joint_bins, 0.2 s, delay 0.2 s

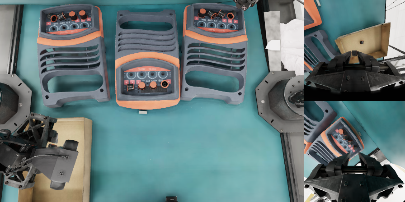R joints -58 -9 27 2 64 -15, 271 -288 158, 11 10 -99, 73 -68 1, 31. L joints -32 -15 34 1 69 -16, -137 236 143, 0 -4 -100, -96 27 -1, 18. Camera -128 -12 675, 20 -2 -98, -2 -100 1

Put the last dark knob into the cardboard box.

128 128 128 128 128 128 124 127 129 131 128 124 127 18
